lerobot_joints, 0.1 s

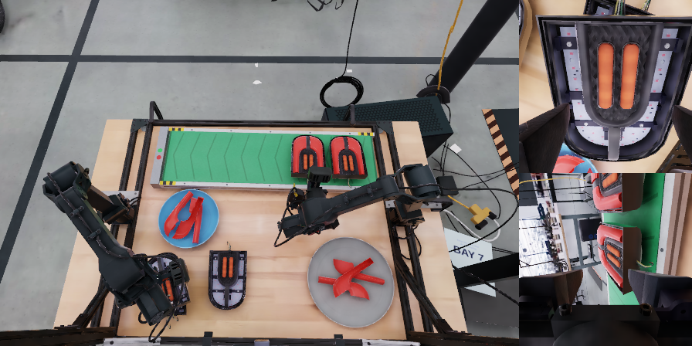R joints 11 111 71 -73 62 28, 96 -157 140, 91 0 -42, -42 8 -91, 60. L joints -50 94 76 -70 1 18, -229 274 135, -3 -1 -100, -38 93 0, 70. Camera -299 3 1034, 41 1 -91, 1 -100 0
{"right_j1.pos": 11.1, "right_j2.pos": 110.7, "right_j3.pos": 71.0, "right_j4.pos": -73.5, "right_j5.pos": 62.1, "right_j6.pos": 28.1, "right_grip.pos": 75, "left_j1.pos": -49.5, "left_j2.pos": 94.0, "left_j3.pos": 76.2, "left_j4.pos": -70.5, "left_j5.pos": 0.7, "left_j6.pos": 18.0, "left_grip.pos": 88}

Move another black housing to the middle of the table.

{"right_j1.pos": 13.8, "right_j2.pos": 107.8, "right_j3.pos": 69.3, "right_j4.pos": -72.6, "right_j5.pos": 55.2, "right_j6.pos": 25.9, "right_grip.pos": 75, "left_j1.pos": -49.5, "left_j2.pos": 94.0, "left_j3.pos": 76.2, "left_j4.pos": -70.5, "left_j5.pos": 0.7, "left_j6.pos": 18.0, "left_grip.pos": 89}
